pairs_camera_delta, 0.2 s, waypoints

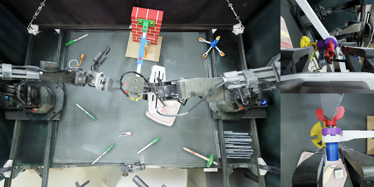R 9 -13 629, -49 -2 87, 12 -99 5, 17. L -48 -19 641, 99 17 5, 4 2 -100, 57. Camera 877, 1 -23 -97

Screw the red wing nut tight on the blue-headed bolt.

R: position x=+0 y=+0 z=+0 rotation rx=-0.2 ry=+0.4 rz=+0.0 grip=-17 | L: position x=+3 y=+1 z=-3 rotation rx=+0.1 ry=+0.5 rz=+0.4 grip=+1
